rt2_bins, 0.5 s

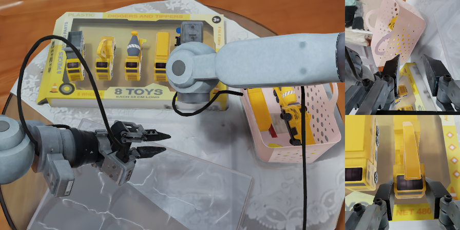R 667 -151 97, 54 -18 -82, -32 -95 0, 35. L 447 -20 208, 3 -87 -48, -33 45 -83, 29. Camera 99 71 931, 48 -15 -86, -30 -95 0

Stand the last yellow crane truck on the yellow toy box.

0 135 125 120 128 128 128 255 128 128 128 128 128 128 181
